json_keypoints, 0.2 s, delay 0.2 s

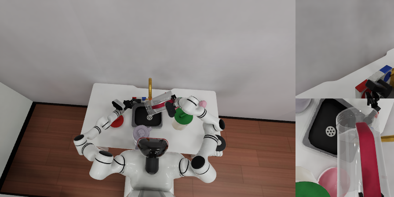R 440 -140 321, 45 14 -88, 79 41 46, 26. L 500 181 139, 75 -46 -48, -55 -83 -7, 5. Camera -23 16 1345, 42 2 -91, 5 -100 0
{"right": {"points": [385.9, -156.2, 426.4, 421.9, -149.2, 309.9, 458.0, -130.4, 331.2]}, "left": {"points": [409.6, 236.0, 195.9, 492.6, 170.4, 137.9, 506.5, 191.3, 139.7]}}

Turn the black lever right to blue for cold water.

{"right": {"points": [402.4, -218.6, 372.8, 440.1, -173.8, 267.6, 456.8, -168.9, 277.5]}, "left": {"points": [410.9, 180.4, 240.1, 493.9, 132.8, 166.6, 507.2, 151.9, 173.2]}}
